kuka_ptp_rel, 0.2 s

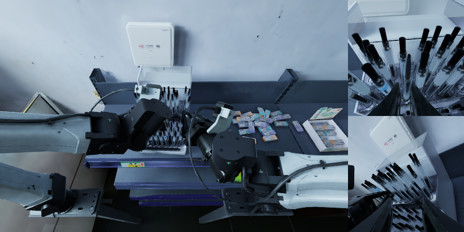R joints 77 49 19 20 55 43, 192 -90 229, 92 37 -10, 25 -78 -57, 39. L joints -68 83 51 -8 -51 -34, 255 18 195, 90 -17 -41, -18 -98 1, 15. Camera -78 -39 576, 61 0 -79, -1 -100 0

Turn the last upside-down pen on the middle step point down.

R: GRIP(40.1)
L: PTP_REL {A1 0.11, A2 0.15, A3 0.19, A4 -0.03, A5 0.11, A6 0.15}
L: GRIP(15.1)
